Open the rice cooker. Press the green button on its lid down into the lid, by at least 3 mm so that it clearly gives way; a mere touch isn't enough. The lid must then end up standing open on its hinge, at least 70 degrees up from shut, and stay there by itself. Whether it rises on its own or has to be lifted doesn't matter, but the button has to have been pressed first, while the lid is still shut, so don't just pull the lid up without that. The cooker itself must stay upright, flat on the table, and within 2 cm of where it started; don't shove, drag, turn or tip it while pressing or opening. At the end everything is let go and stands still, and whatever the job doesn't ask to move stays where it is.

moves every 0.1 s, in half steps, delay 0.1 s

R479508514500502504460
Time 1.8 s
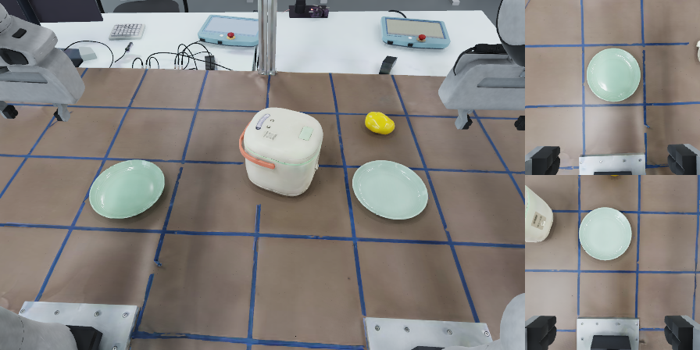C551 R588589346500600499600500495079e581503231 L401593358499600500600501493079e394507243

R456518529503506510460
R439526543503508512460
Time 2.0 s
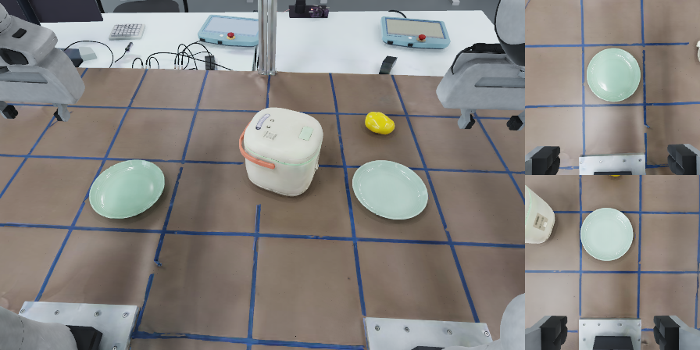C551 R587590346499600499600500495063e581503232 L401593358499600500600501493079e394507243

R441528543503508512460
R443526540503506512480
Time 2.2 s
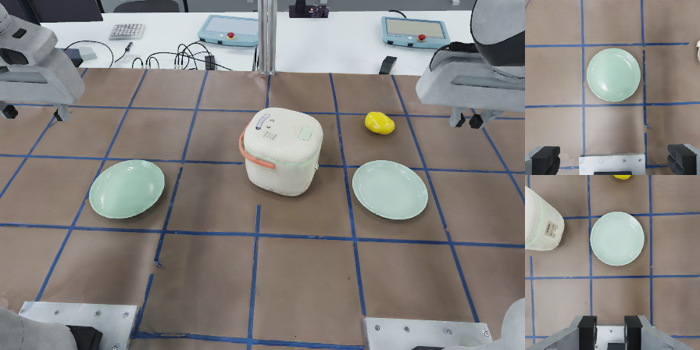C551 R579593351494600500599506491010e582501238 L401593358499600500600501493079e394507243

R443526540503506512500
R443528540503508512500
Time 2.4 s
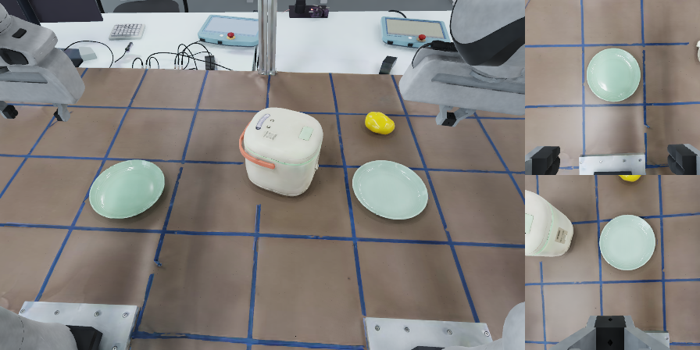C551 R574596355490599502599510489000e583499244 L401593358499600500600501493079e394507243

R443528540503508514500
R464518525501504508500
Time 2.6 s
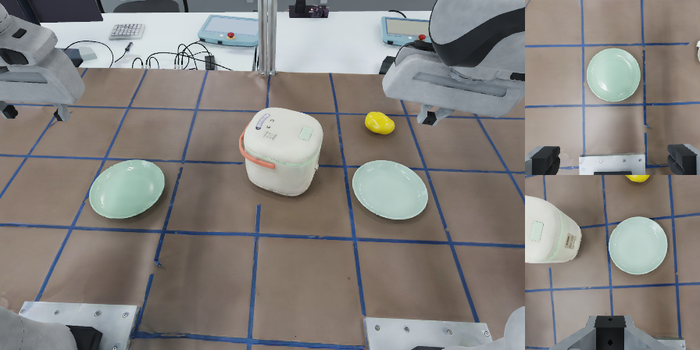C551 R569598358487599502598513487000e583498248 L401593358499600500600501493079e394507243

R464520525501504508500
R456522531503506510500
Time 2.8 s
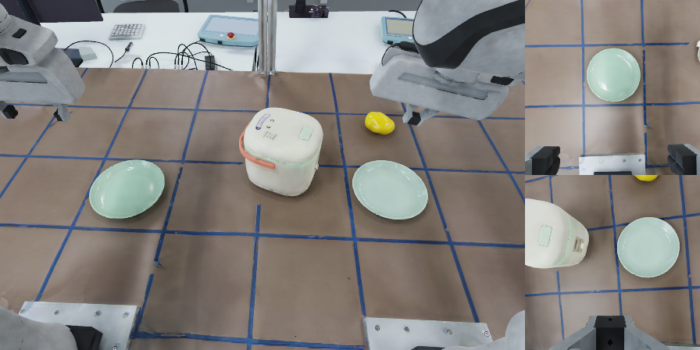C551 R564601361483598503597518485000e583497254 L401593358499600500600501493079e394507243

R441532541505508512500
R464524525502504506500
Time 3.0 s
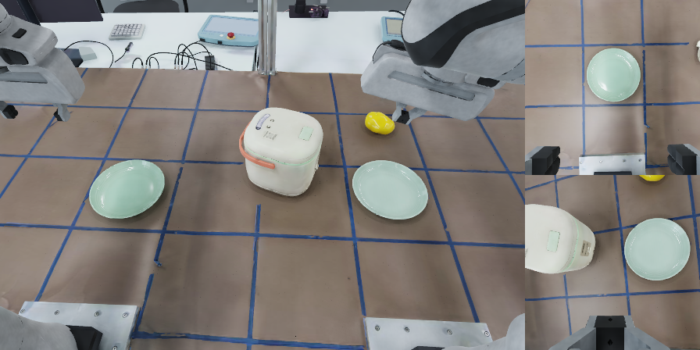C551 R559603365479598505596521483000e583497258 L401593358499600500600501493079e394507243

R468518525503504508500
R458522529503506512500
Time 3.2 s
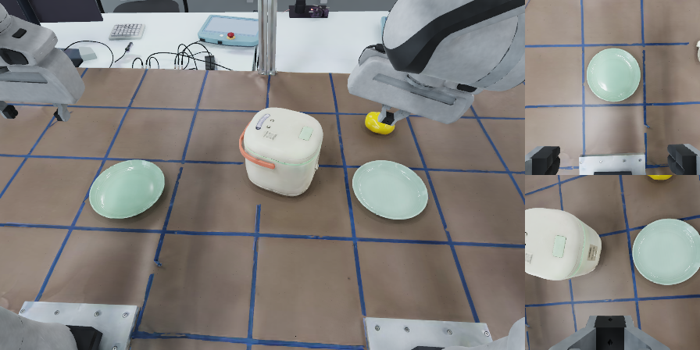C551 R556605367477597506595524481000e582497264 L401593358499600500600501493079e394507243

R441536541503506514500
R443542540503506512500
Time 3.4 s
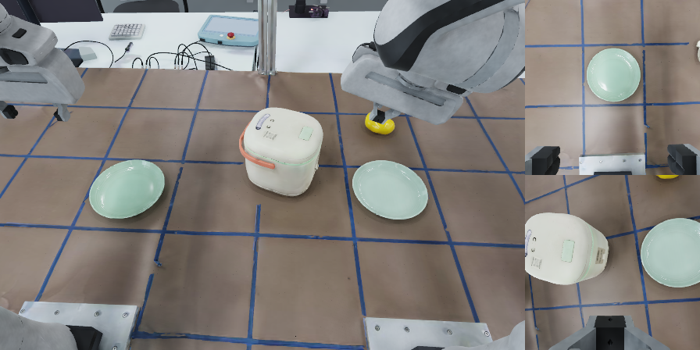C551 R552606369474596507594527480000e581497266 L401593358499600500600501493079e394507243

R447536538503508512500
R447536538503508514500
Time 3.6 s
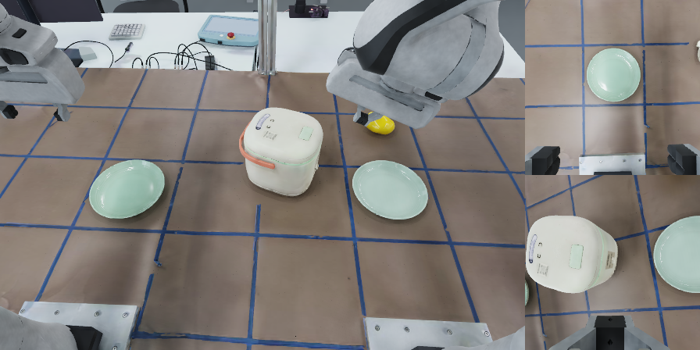C551 R545612374469595509592532477000e579498275 L401593358499600500600501493079e394507243

R466524525503504508500
R468524525503504508500
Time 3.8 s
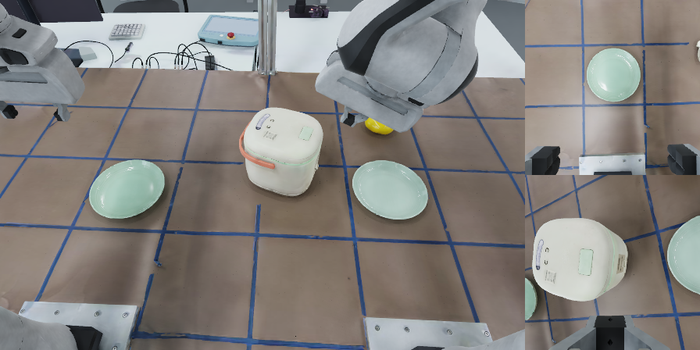C551 R541615377466594510590535475000e578498280 L401593358499600500600501493079e394507243

R462526527503506510500
R445542536503506512500
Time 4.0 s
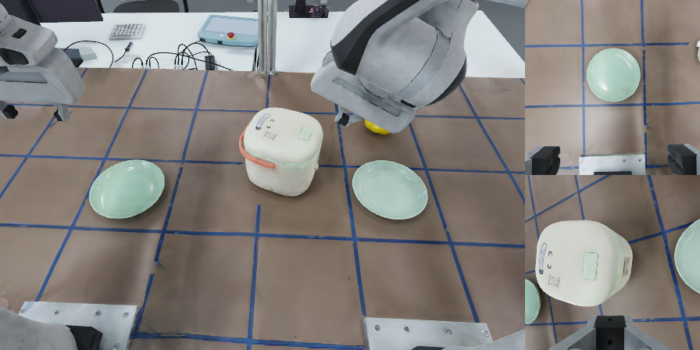C551 R539616379465593511589537474000e577499283 L401593358499600500600501493079e394507243

R466532527503504508500
R475522520502504506500
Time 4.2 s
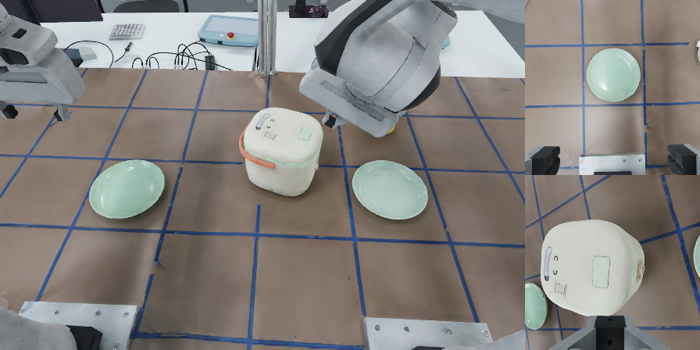C551 R532622383460591513587542472000e574502290 L401593358499600500600501493079e394507243

R475516518503504508500
R467528521503504508500
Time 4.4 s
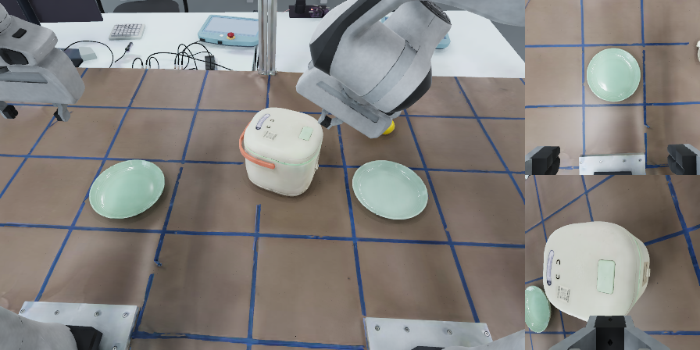C551 R530623384459590514585544471000e572503293 L401593358499600500600501493079e394507243

R475526520502504506500
R483516515
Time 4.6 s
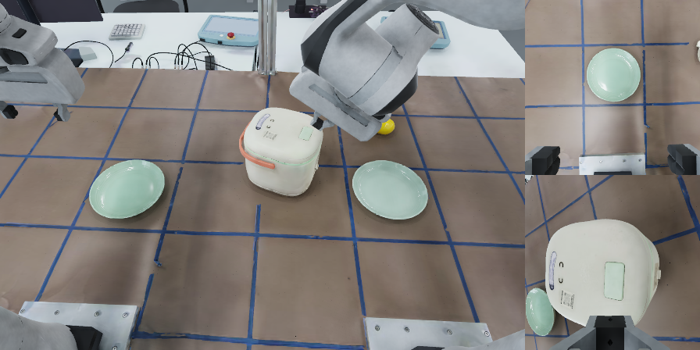C551 R527626386457589516584546470000e571505297 L401593358499600500600501493079e394507243

R485510511500502504500
R487512509
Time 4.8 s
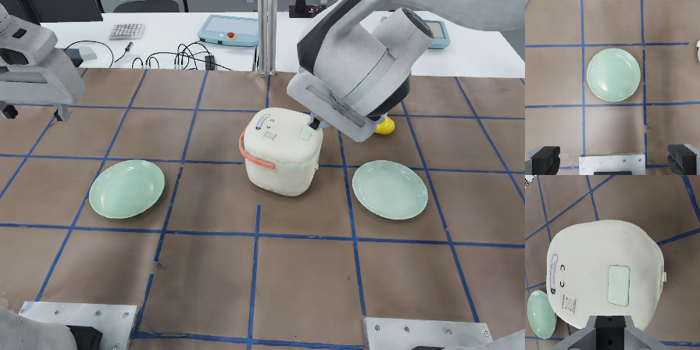C551 R525627388456588516583547470000e570506299 L401593358499600500600501493079e394507243

R491512509502502504500
R491510509
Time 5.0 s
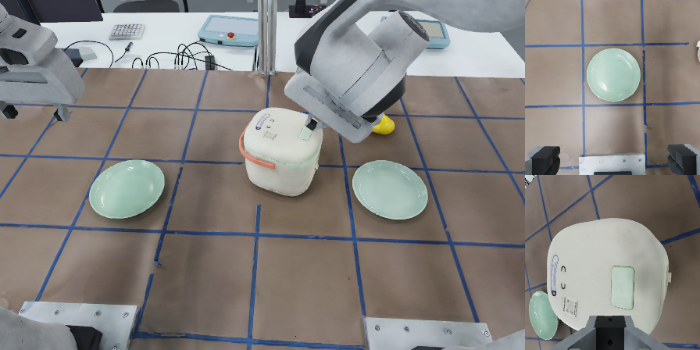C551 R524628388455588516582548469000e570507300 L401593358499600500600501493079e394507243

R491510509
R491512509500502502500
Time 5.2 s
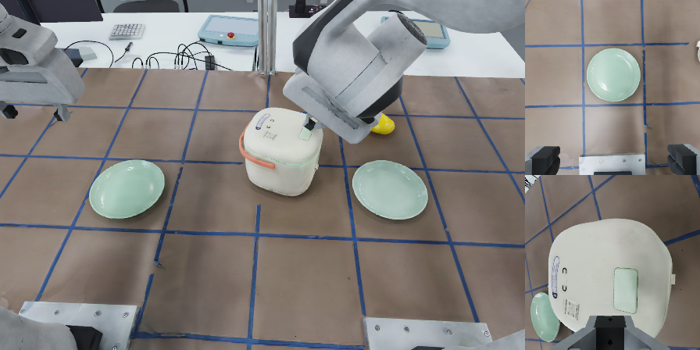C551 R523629389454587517581549469000e569507302 L401593358499600500600501493079e394507243

R492508507
R496504502
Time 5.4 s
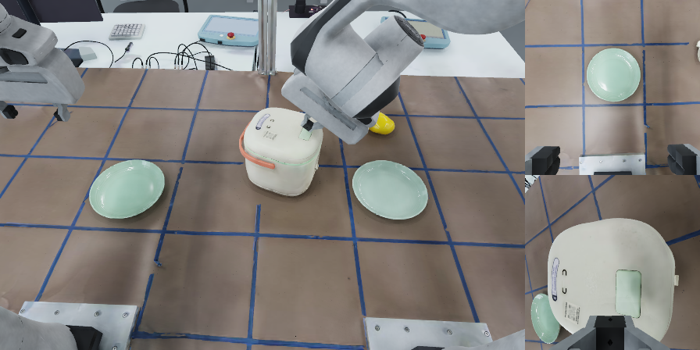C551 R523630390454587517581549469000e569508303 L401593358499600500600501493079e394507243

hold
hold
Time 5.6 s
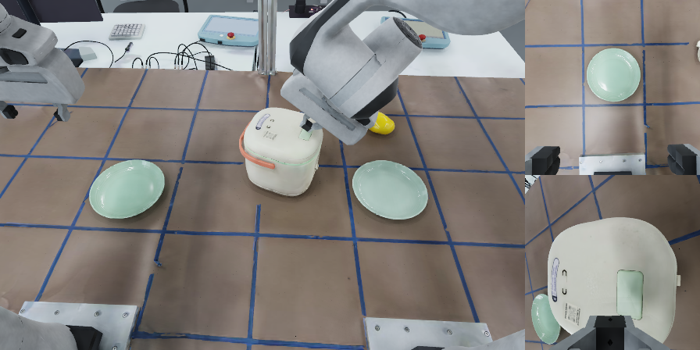C551 R522630390453587518581550468000e569508303 L401593358499600500600501493079e394507243

hold
R500502506
R499504512
R497510516
R495514516500502500500
